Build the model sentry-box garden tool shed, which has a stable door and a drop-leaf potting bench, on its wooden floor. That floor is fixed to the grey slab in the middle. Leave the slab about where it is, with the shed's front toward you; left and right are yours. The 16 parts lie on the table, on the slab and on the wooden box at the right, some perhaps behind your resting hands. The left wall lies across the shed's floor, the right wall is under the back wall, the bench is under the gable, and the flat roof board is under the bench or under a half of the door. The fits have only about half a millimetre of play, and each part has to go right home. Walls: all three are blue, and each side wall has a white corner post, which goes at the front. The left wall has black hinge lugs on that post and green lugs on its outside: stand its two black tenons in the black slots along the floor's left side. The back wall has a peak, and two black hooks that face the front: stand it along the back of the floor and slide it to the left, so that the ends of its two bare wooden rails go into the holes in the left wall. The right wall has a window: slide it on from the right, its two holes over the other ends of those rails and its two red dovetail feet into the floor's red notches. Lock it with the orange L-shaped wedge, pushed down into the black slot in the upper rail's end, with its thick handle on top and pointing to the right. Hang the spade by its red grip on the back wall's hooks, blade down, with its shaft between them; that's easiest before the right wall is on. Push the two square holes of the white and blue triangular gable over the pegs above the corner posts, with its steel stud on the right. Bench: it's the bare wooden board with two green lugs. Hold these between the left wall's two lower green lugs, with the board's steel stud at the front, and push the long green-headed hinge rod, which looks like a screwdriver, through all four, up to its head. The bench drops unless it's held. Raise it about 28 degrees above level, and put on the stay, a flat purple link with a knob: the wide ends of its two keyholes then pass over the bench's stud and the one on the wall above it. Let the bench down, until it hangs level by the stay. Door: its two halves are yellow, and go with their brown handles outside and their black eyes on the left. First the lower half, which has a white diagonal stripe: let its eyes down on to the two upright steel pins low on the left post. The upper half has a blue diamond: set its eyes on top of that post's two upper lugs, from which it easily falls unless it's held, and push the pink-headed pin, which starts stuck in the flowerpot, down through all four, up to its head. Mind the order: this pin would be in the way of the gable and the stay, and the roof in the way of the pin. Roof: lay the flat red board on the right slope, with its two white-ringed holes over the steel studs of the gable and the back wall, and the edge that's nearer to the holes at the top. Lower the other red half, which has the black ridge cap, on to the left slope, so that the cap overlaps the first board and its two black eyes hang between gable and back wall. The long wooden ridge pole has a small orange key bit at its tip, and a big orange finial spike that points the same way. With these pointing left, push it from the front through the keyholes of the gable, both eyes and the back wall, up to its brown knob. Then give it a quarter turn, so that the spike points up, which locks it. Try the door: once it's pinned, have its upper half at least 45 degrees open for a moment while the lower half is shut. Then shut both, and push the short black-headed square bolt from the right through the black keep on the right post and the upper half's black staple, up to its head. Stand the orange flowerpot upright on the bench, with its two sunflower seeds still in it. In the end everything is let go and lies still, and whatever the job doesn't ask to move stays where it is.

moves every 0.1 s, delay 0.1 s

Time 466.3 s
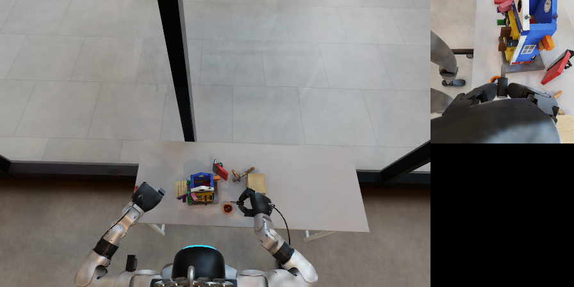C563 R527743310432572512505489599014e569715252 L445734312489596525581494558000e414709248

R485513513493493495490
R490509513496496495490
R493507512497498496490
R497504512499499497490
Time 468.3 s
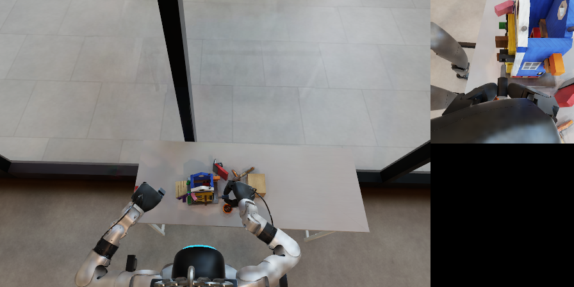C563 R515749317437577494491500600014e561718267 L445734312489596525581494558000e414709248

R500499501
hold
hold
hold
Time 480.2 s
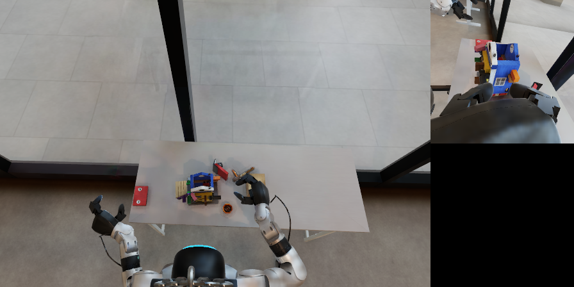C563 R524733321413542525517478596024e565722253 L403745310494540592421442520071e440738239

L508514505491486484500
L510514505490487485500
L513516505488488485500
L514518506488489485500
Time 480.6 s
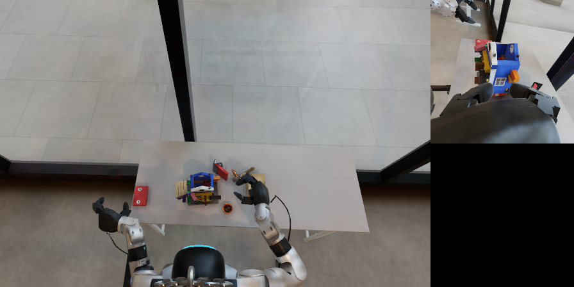C563 R524733321413542525517478596024e565722253 L405750311486550585409460508071e445739247

L516520507486491485500
L518522507484492485500
L521523508482494486500
L523524509481495486500
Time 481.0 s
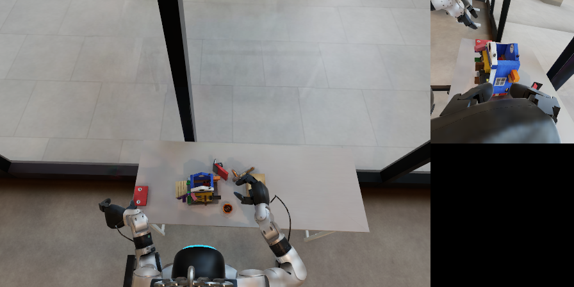C563 R524733321413542525517478596024e565722253 L410757314486568572402481499071e449737259

L524523509482498488500
L523519508484500490500
L521515507488501493500
L517510507491502496500
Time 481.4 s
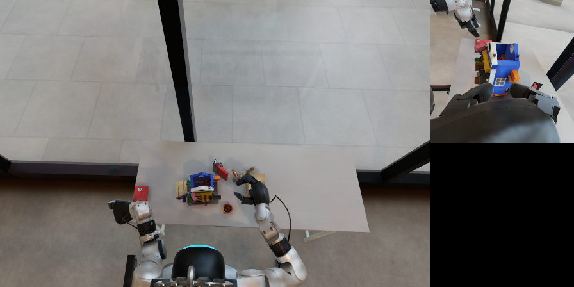C563 R524733321413542525517478596024e565722253 L415764315493580559400494496071e451734266

L514507507494503498500
L511504508497503500500
L511503510498503500500
L511502511499503501500
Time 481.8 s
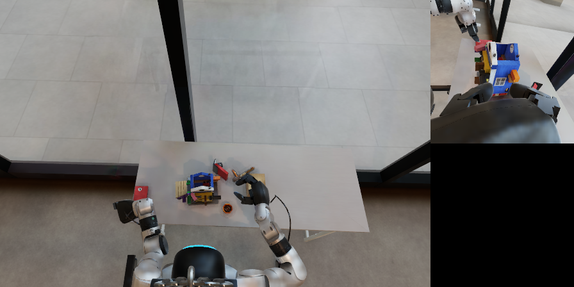C563 R524733321413542525517478596024e565722253 L419768315497585552400499495071e453732270

L510501511499504501500
L509501510499504501500
L508499510500504501500
L506497509501503502500
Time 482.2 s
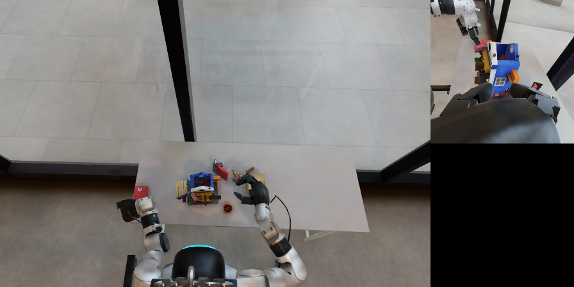C563 R524733321413542525517478596024e565722253 L421770316499587550400501496071e453731271

L504495509501503503500
L505494509501504503500
L505493509501504503500
L504493508502504503500
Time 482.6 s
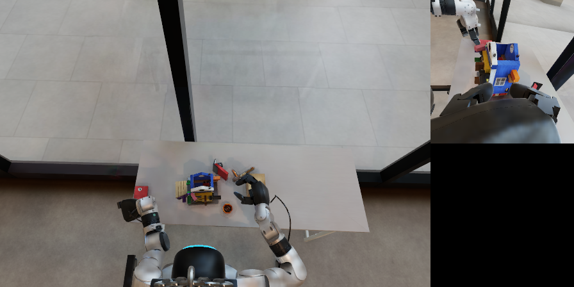C563 R524733321413542525517478596024e565722253 L421771316499587549400501495071e454731272

L504493508502504503500
L503494507502503502500
L502496504
L501497503
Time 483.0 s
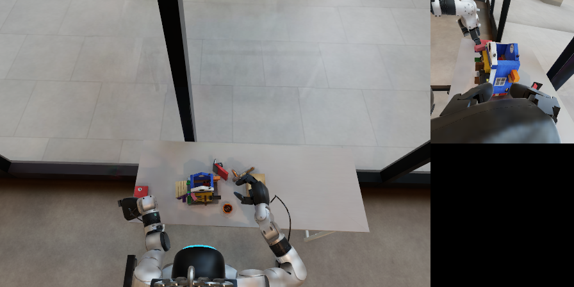C563 R524733321413542525517478596024e565722253 L422770318499587550400500498071e454730272

L500498502
hold
hold
hold
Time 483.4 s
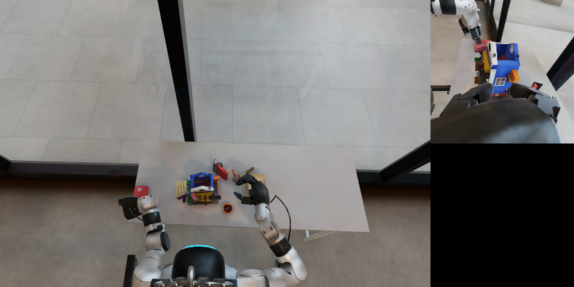C563 R524733321413542525517478596024e565722253 L422769318499586551400499498071e454730272

L500503501
L499505503
L499507503
L498508503
L499508503
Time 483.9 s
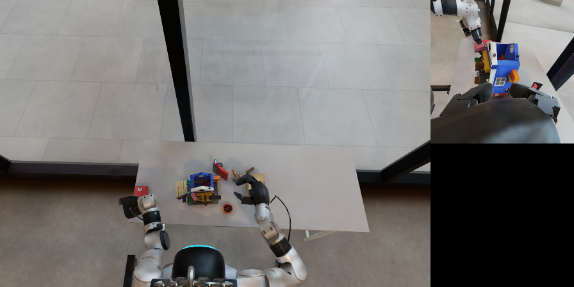C563 R524733321413542525517478596024e565722253 L422770320499586551400499499071e454729273

L499507503
L500508502
L500509502499500500500
L500508502
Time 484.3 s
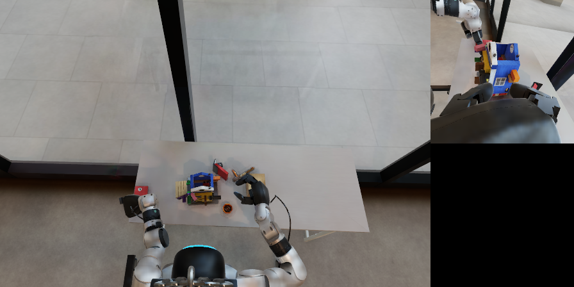C563 R524733321413542525517478596024e565722253 L422772321498586551400499499071e453728275

L500508500
L500508499
L500505499
L500500500500500500500
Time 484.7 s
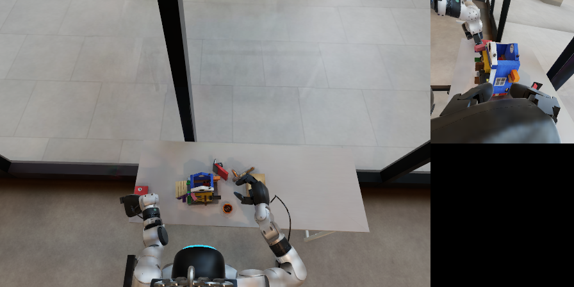C563 R524733321413542525517478596024e565722253 L422774321497587550400497500073e452727276

L500500500
L500499499
hold
L499500499500500500460
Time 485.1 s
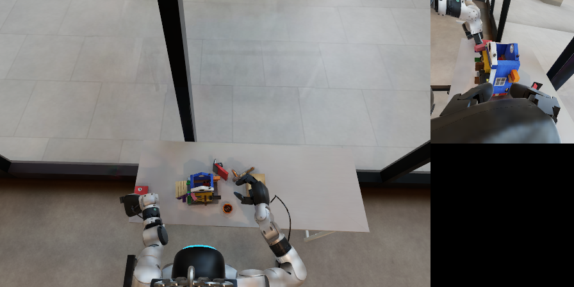C563 R524733321413542525517478596024e565722253 L422773322498587550400497500073e452727276

L500502499500500500460
L500502499499500500460
L500502498499499500460
L500503498499499500460
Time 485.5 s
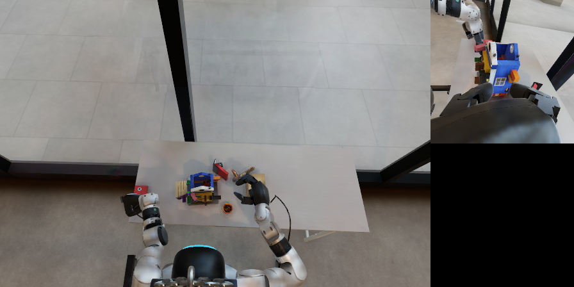C563 R524733321413542525517478596024e565722253 L421773322498586550400497500053e452727276

L500502498499499500460
L501503498
L501503498
L501502498
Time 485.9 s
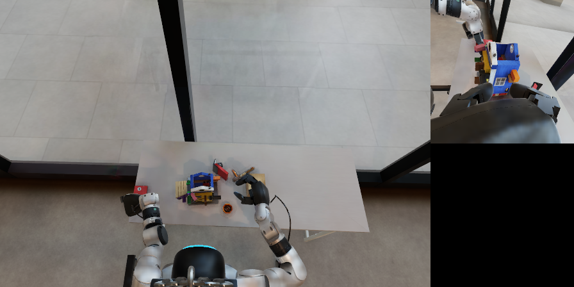C563 R524733321413542525517478596024e565722253 L421773322496586550400496500053e452726276

L501502498
L501502498
L501503498
L500502498
L501502498
L501502499
L500502499
L500497498
L500492498
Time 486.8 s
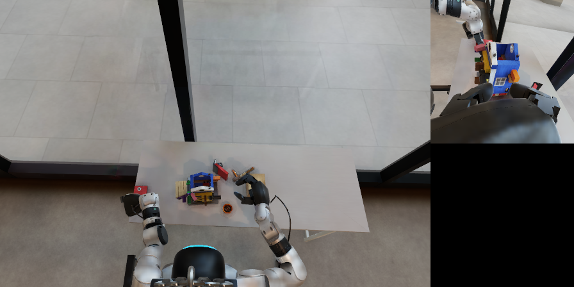C563 R524733321413542525517478596024e565722253 L421773322497586550400496499053e452726276

L500483499
L499474502501500502490
L498476505502500503490
L497484505502500503490
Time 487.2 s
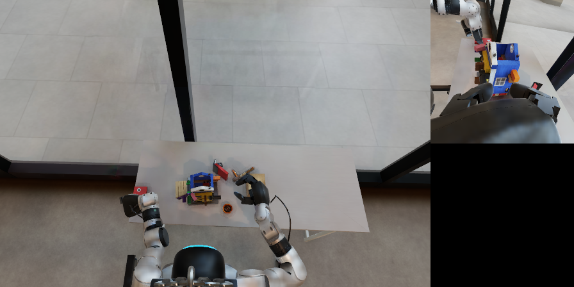C563 R524733321413542525517478596024e565722253 L422770320498588548400498498053e453728275

L498492504
L498493505502501502490
L498492505502501503490
L498493505502501502490
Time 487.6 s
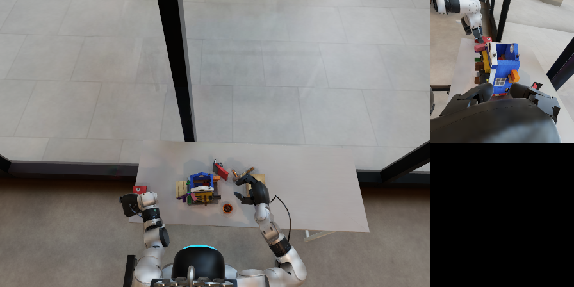C563 R524733321413542525517478596024e565722253 L422768320498588548400498498053e453728275

L498494504
L499496504
L500497503
L500499501
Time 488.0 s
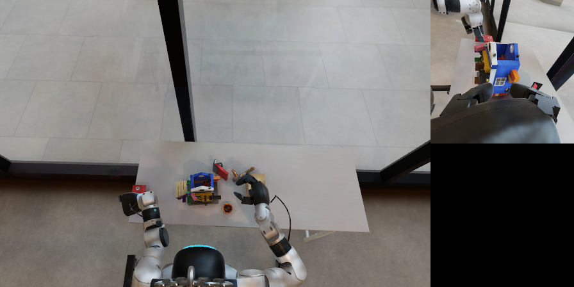C563 R524733321413542525517478596024e565722253 L421767321497587549400497499053e453728275

hold
hold
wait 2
R496497499495496506540 L500495499503503501490
R491493499491493511540 L501489498506506501490
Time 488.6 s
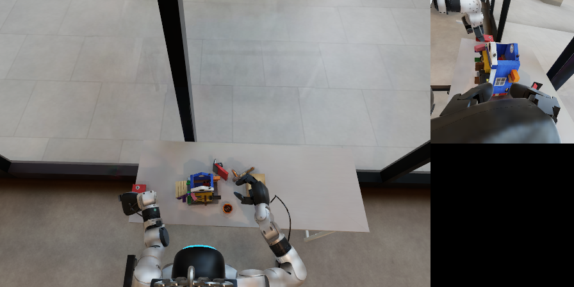C563 R524733321413542524516479596028e565722253 L421767321497587550400496499053e453728275

R488490499488491515540 L504481498511511502490
R487490499488491516540 L508475500515515502490
R487490498487491516540 L512472501517517502490
R487490498487491516535 L513470503518518501490
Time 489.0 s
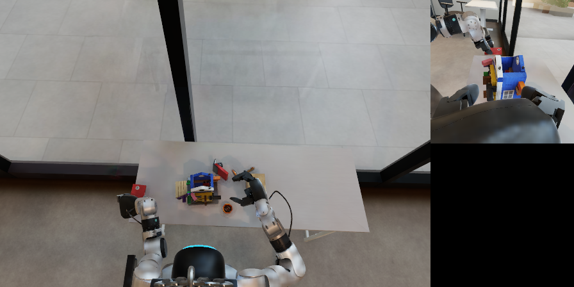C563 R520730321405530511509493599066e564722256 L422762320502580560401494511053e452733267

R488490498487491516525 L516472502518518501490
R488490498487490516517 L516473501518517501490
R488489498487490516511 L517474501518517500490
R487489498487490517508 L515474500518517500490
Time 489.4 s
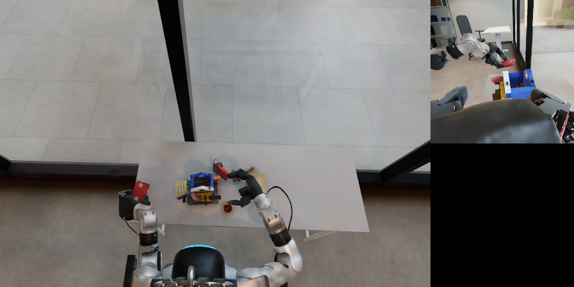C563 R516727320401512497498508600089e562722260 L426753320514567573405488529053e448737257

R487489497487490517507 L516475499518517501490
R487489498487490517506 L517475499518517501490
R487489498487490516505 L517475499518516501490
R486490497487490516500 L516476499518516501490
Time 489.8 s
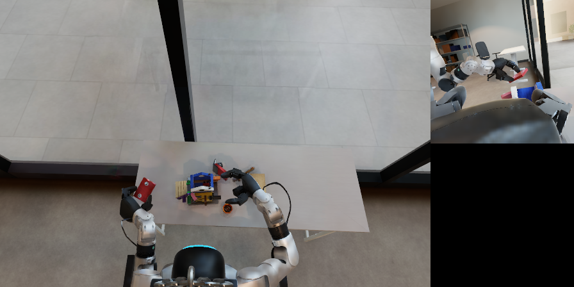C563 R512724320401492486485521597092e560722264 L432746319529552580413479545053e445739249

R486489496487490516500 L517477498518516501490
R485488496487490517500 L517476498518516501490
R484487496487489517500 L518476498518516501490
R483486496487489517500 L518477497518516501490
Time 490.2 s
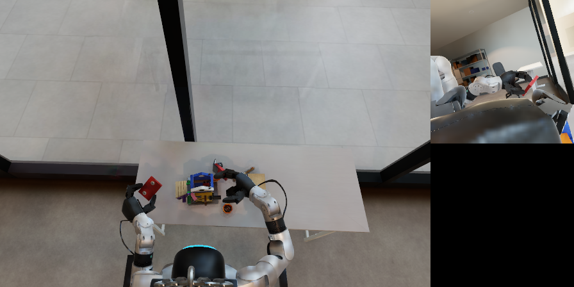C563 R508721320406472479470530591092e557722268 L439738319545536582424468556053e443739243

R483486496487489517500 L519478497518516501490
R483486495487489517500 L519479497517516501490
R482486494490491513500 L519480497517516501490
R481485494493493509500 L519483496516515501490
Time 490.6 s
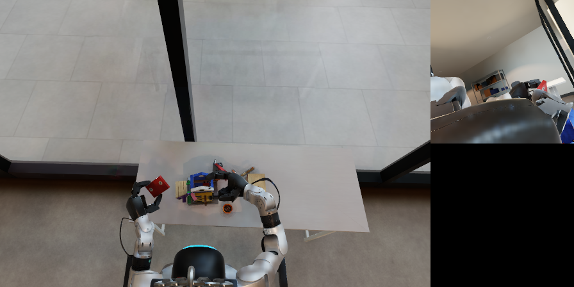C563 R502718319416452475455536582092e553723272 L447731319561520576437454563053e442738239

R487488495496496505500 L519483496517515500490
R493490497499498503500 L520483496516515500490
R497493498 L520484497516515501490
R497493498501498502500 L521483497517515501490
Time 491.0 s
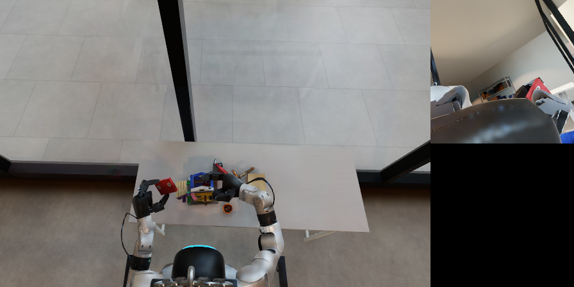C563 R499716318419447475451538578092e551723273 L455725318575508565451440563053e441738239

R497494498501498502500 L522484497517515501490
R497494498501498502500 L523484497516515500490
R498495498 L523485497516515500490
R498497498 L523485497516515500490
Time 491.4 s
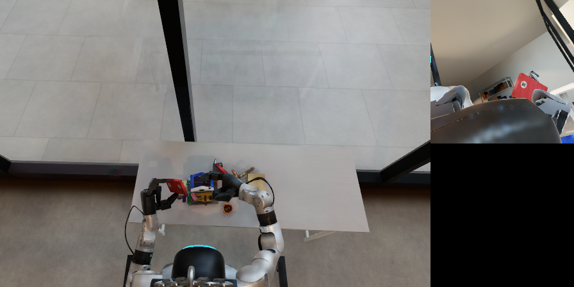C563 R499715318420446474450537578092e551723273 L465719317587497549464428559053e440738243

R499498499 L524486498516515501490
L525487498516515501490
L524489498515514500490
L521491499513512500490
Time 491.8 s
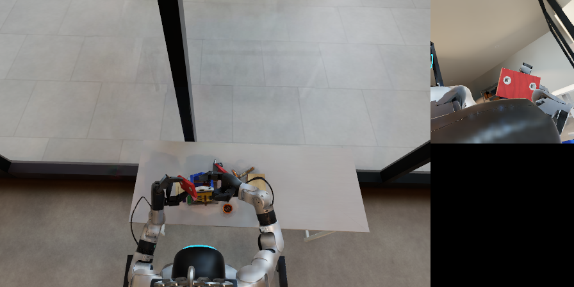C563 R498714317421446473449536578092e551723273 L475713317595490529476416549053e441737251

L516492500510509499490
L512494500508506499490
L509496500506505499490
L506496501505503499490
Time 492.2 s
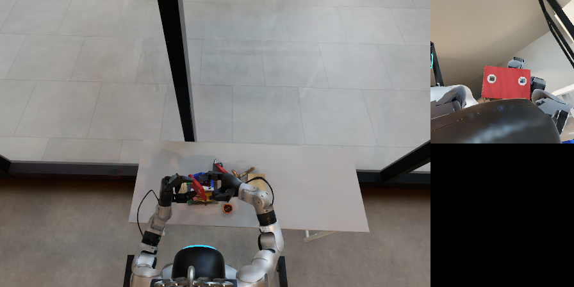C563 R498714317421446473449536578092e551723273 L483711316598488515483410541053e444736257

L504496502504502498490
L503496502503501498490
L503496503503501498490
L503495503503502498490
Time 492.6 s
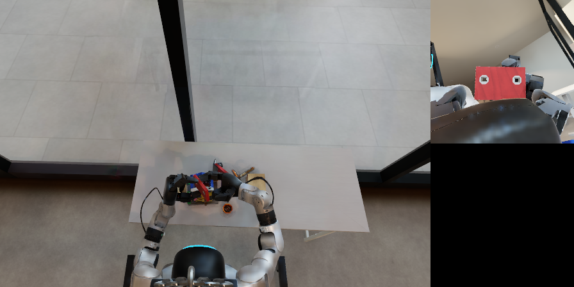C563 R498714317421445473449536578092e551723273 L487710316599489509486408537053e445736260

L502495503503501498490
L498496503502500497490
L496497503501499497490
L495497503500498497490
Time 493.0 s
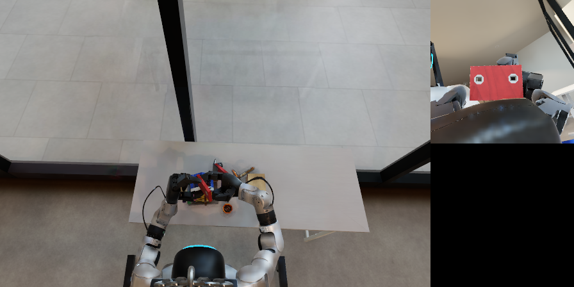C563 R498714318421445473449536578092e551723273 L489710315599489506488407534053e446735262

L495497503500498497490
L495496503500498497490
L494496503500498497490
L495497503
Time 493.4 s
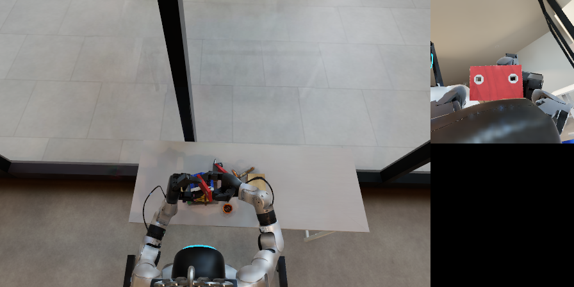C563 R498714318421445473449536578092e551723273 L489710316599488506487407534053e446735262

L496498502
L498499501
hold
hold
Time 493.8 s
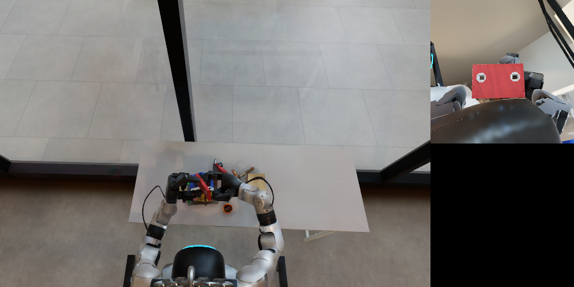C563 R498714318421445473449536578092e550723273 L488709316599487507486407534053e446735262

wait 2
R496496498500500501500
R492492495501501501500
R489489494502501502500
R489488492502501502500
R491492494
